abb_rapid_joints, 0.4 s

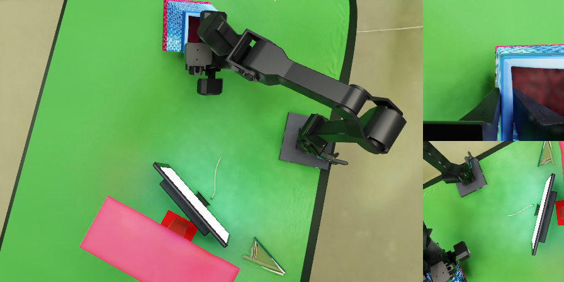R joints -21 80 57 -27 -2 -37, 353 -133 169, 62 -21 -76, 15 -92 37, 7. Camera 253 146 1005, 2 -9 -100, -98 -21 0
MoveAbsJ [-21.3,79.5,56.7,-26.6,-1.8,-36.7], vmax, fine, tool0;
g_MoveTo 7.2;

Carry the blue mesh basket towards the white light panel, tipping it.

MoveAbsJ [-14.1,74.7,48.9,-12.6,5.2,-39.1], vmax, fine, tool0;
g_MoveTo 0.0;
